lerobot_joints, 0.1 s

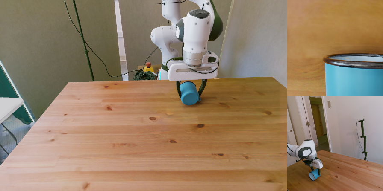R joints 4 -8 -2 -140 -1 134 -132, 470 18 46, 0 0 -100, -1 100 0, 81. Camera 1097 -179 480, -83 -1 -56, 2 100 -5
{"j1.pos": 4.0, "j2.pos": -7.6, "j3.pos": -1.8, "j4.pos": -140.1, "j5.pos": -0.9, "j6.pos": 133.6, "j7.pos": -132.0, "grip.pos": 97}

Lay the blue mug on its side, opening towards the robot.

{"j1.pos": 3.9, "j2.pos": -7.0, "j3.pos": -1.8, "j4.pos": -139.4, "j5.pos": -1.0, "j6.pos": 133.3, "j7.pos": -131.9, "grip.pos": 83}
